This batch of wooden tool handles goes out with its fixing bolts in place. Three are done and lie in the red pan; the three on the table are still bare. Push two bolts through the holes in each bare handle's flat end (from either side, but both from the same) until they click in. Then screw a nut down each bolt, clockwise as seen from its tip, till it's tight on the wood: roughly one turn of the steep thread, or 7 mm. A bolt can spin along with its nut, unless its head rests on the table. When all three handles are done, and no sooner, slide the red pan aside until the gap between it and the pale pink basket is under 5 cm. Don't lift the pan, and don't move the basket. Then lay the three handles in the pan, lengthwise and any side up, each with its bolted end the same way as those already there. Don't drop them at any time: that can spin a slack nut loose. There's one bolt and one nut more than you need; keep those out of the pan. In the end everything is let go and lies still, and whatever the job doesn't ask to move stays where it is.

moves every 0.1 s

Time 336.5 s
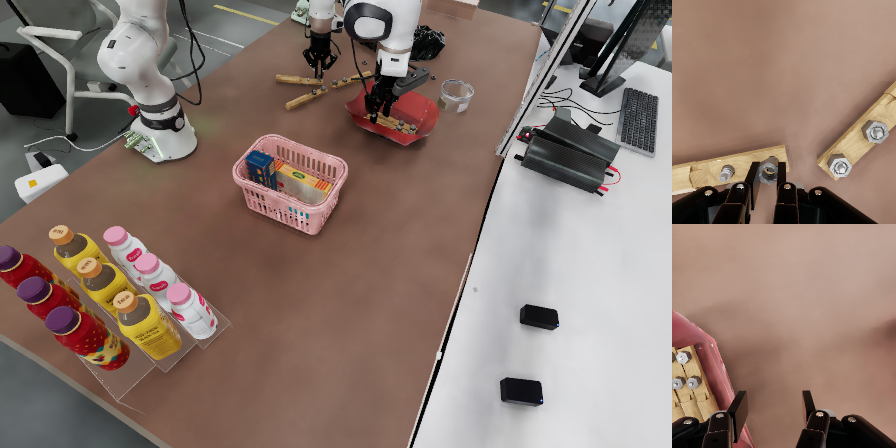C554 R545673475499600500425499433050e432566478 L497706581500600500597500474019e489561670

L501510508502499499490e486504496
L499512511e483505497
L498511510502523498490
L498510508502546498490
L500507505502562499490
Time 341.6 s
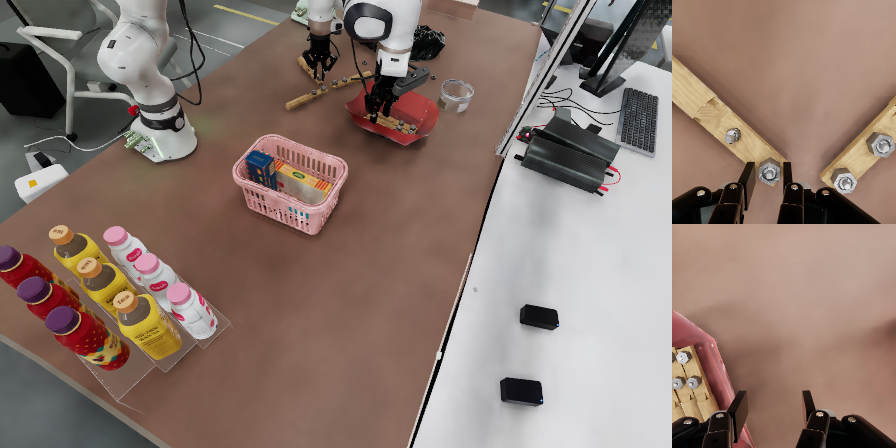C554 R545673475499600500425499433050e432566478 L497708584501600501596499473034e528567671

L500497501499498502516e517505505
L501482500
L502468500500497500500
L522464504500477499500e508485529
L543464508500457498500e503480535
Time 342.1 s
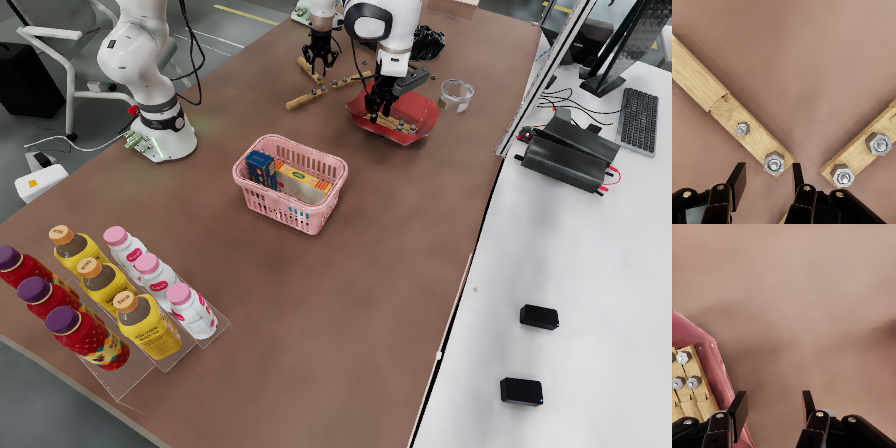C554 R545673475499600500425499433050e432566478 L498703584498600501598503482044e533568674

L565473512500439497500
L575482516501430497500
L576488520501426497500
L574490520501424496500
L572490518500423495500
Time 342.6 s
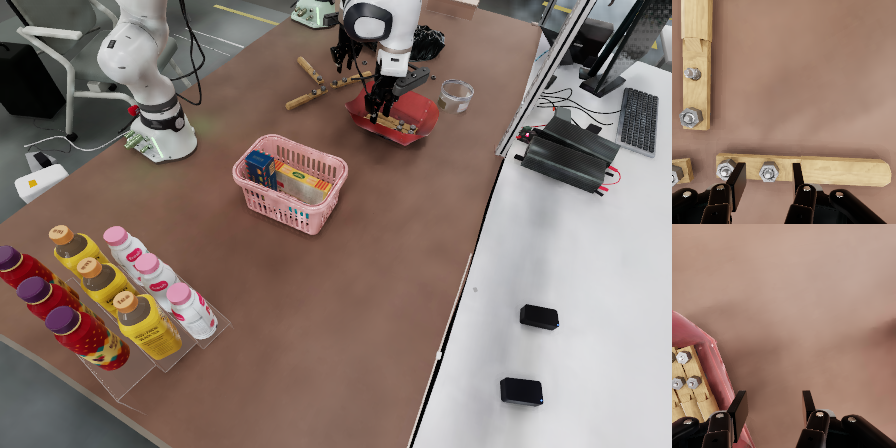C554 R545673475499600500425499433050e432566478 L524701588495600502577502564044e535564683

L572489517500423495500
L572489516500423495500
L572488515500424495500
L572488513500424495500
L572487509500424495500
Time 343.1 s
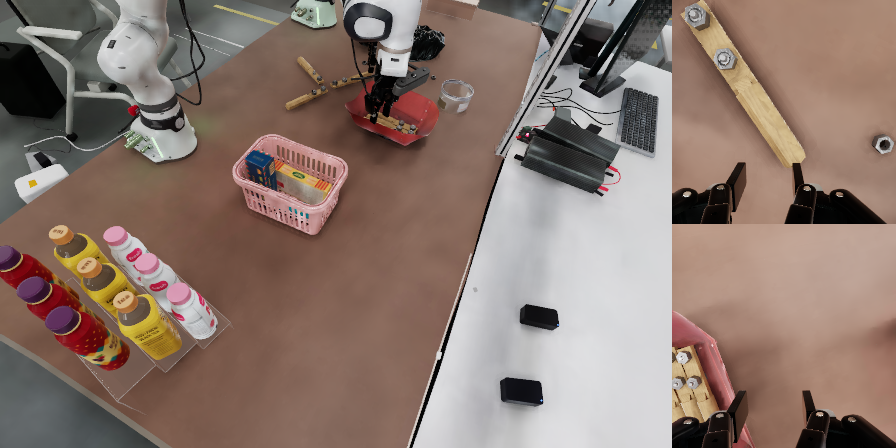C554 R545673475499600500425499433050e432566478 L551701595497600502492498600044e534562686

L571487507500423496500
L570487505499423496500
L570488506499423497500
L569489506500424498500
L569491505500424499500
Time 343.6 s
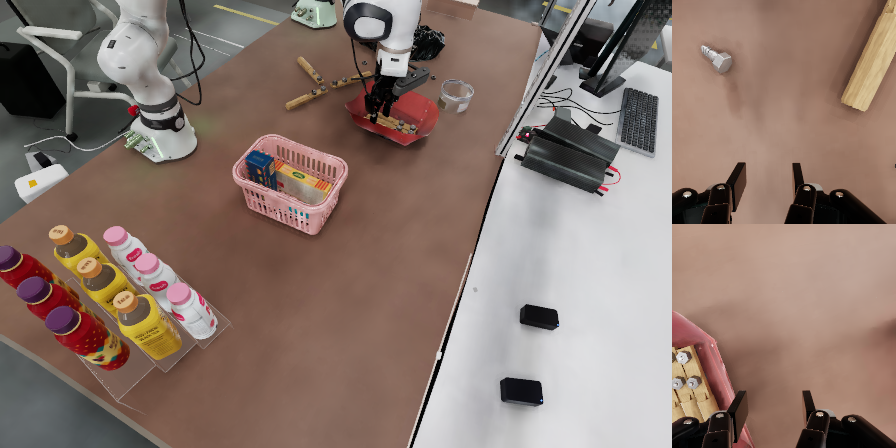C554 R545673475499600500425499433050e432566478 L578700600499600500413499550044e536563685

L569494505500424499500
L569497503500424500500
L568499502500425500500
L564499501500430501500
L560499499500435501500
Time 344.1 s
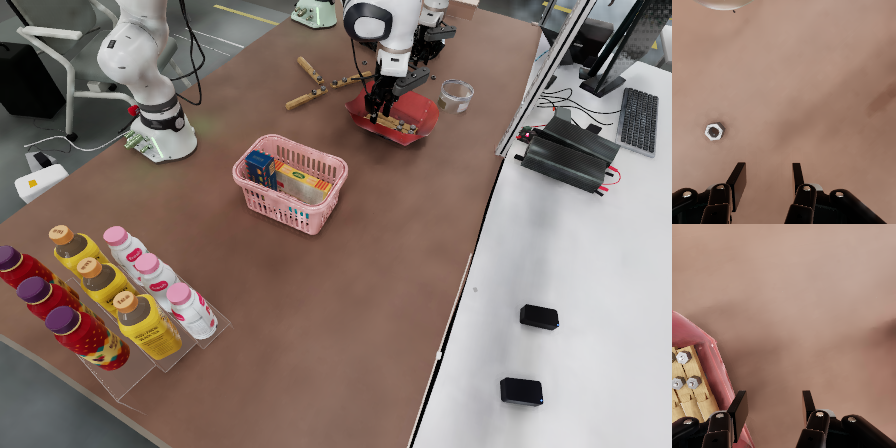C554 R545673475499600500425499433050e432566478 L603700605500600500408500461044e541568683

L551498498500444501500
L544498497500451500500
L534499495500462500500
L526501494500470500500
L516500493500481500500
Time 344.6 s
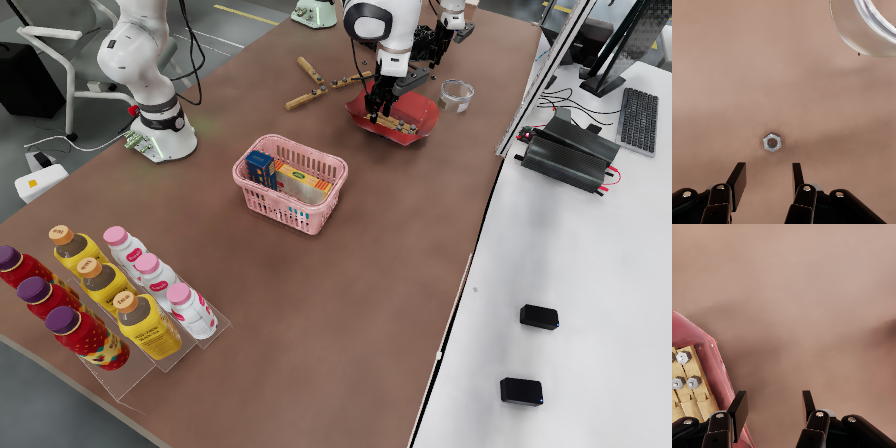C554 R545673475499600500425499433050e432566478 L617702607500600500438500421044e546573680

L509500493500488500500
L505497493500492500500
L503495494500494500500
L504493494500495500500
L504493495500495500500
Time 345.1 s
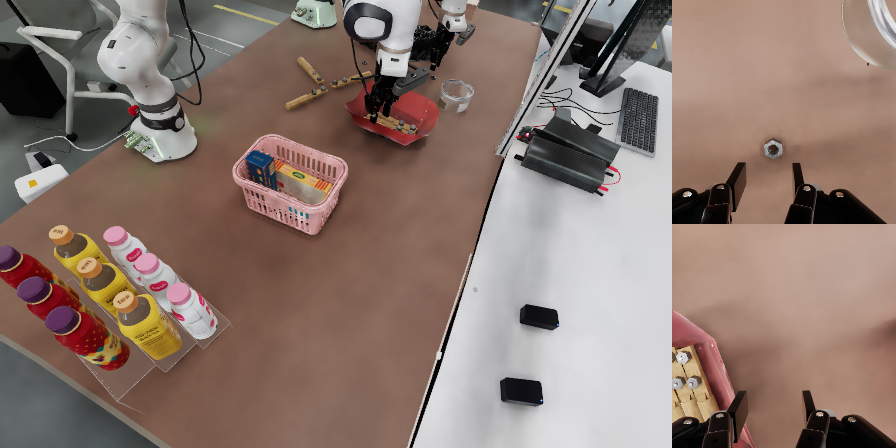C554 R545673475499600500425499433050e432566478 L618703606500600500442500419044e547575679

L504493495500495500500
L504493496500495500500
L504493496500495500500
L504493496500495500500
L504493496500495500500
L504493495500495500500
L504494496500496500500
L502496497
L501498498
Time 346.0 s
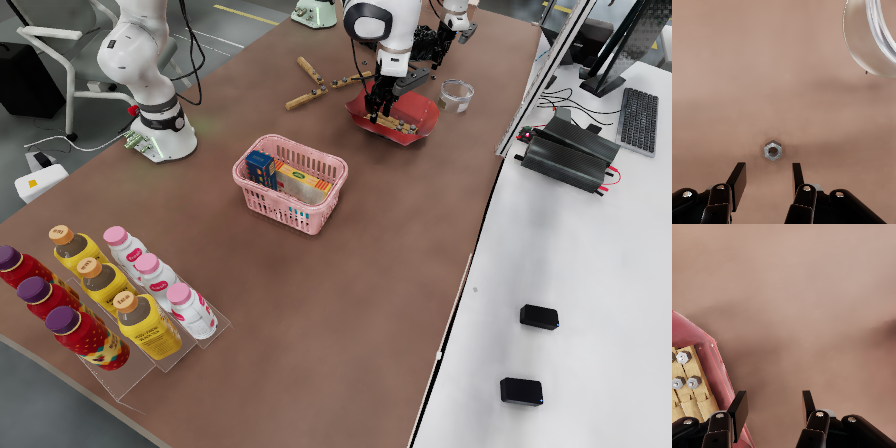C554 R545673475499600500425499433050e432566478 L618702605500600500445500417044e546575679

hold
hold
hold
hold
hold
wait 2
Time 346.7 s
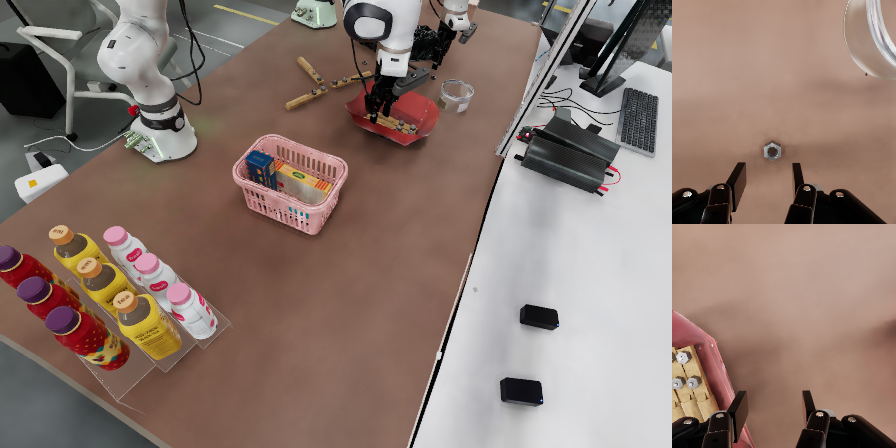C554 R545673475499600500425499433050e432566478 L618701605500600500446500416044e546575678

hold
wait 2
L500509500500499500500
L500518500500498500500
L501526500
L502531499499498499500
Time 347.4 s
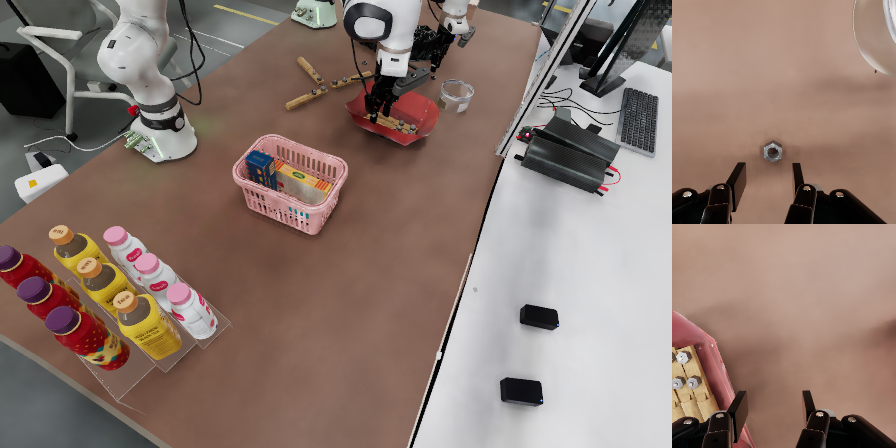C554 R545673475499600500425499433050e432566478 L618706606498600501447500415044e547577677

L503529497
L504525497
L504515497
L505506497
L505500497
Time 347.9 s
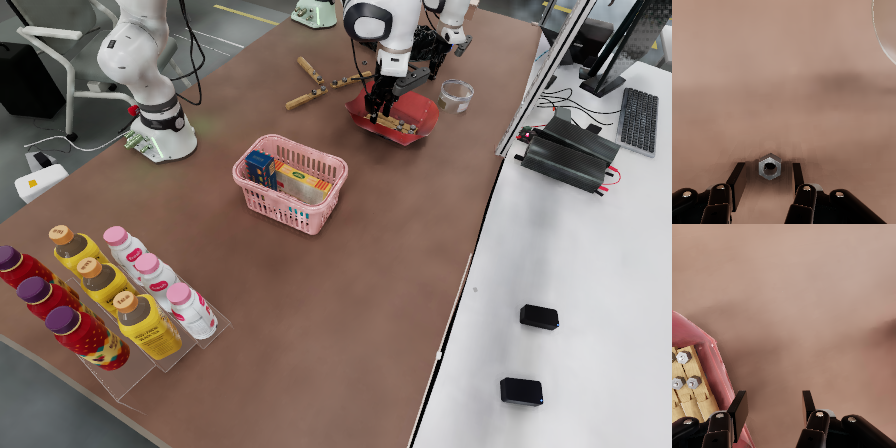C554 R545673475499600500425499433050e432566478 L618714606498600501448500414044e550581676

L504498497
L503498497
L503499498
L502499499
L503499499
L502499499
L502499499
L502500499
L502500499
L502500499
L502500499
L502500499
L502500499
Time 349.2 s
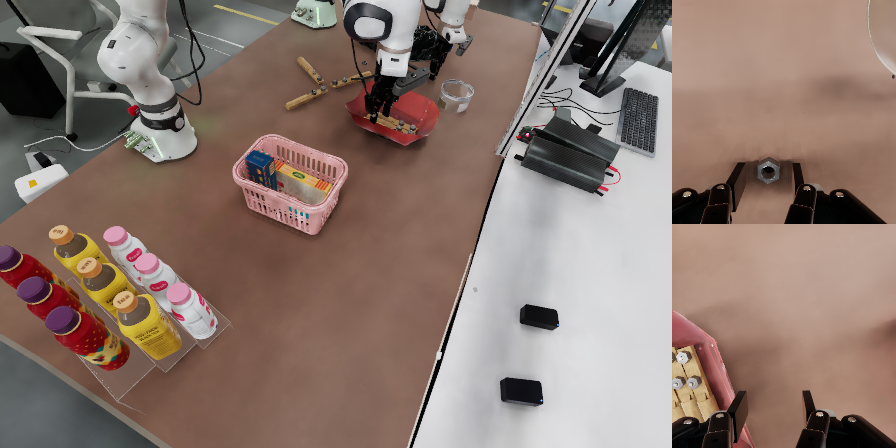C554 R545673475499600500425499433050e432566478 L619713605499600500448499414044e550581675

hold
hold
L500501502
L500501503
L499501503501500499460
L499500503501500500460
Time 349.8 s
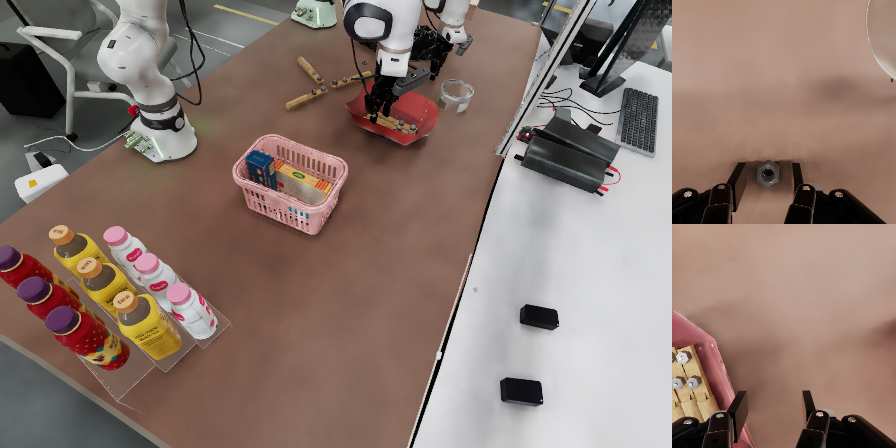C554 R545673475499600500425499433050e432566478 L619713605499600500448499414034e550581675

L499500502501500500460
L499500502501500500474
L499500502501500500481
L499500502501500500481
L499500502501501500481
L499500502
L499500502
L499500502
L499500502
